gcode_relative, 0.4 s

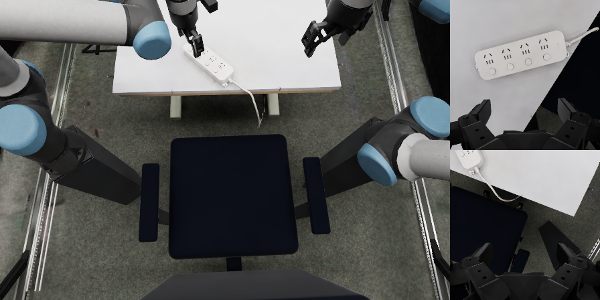R 150 -238 303, 0 1 -100, 34 -94 -1, 85. L 286 106 155, 1 -1 -100, -86 -51 0, 85. Camera -275 24 859, 30 -2 -95, -4 -100 1

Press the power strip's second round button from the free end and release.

T2 G91 G1 X14.6 Y-6.0 Z-26.3 A0.2 B0.1 C4.7 S84.9
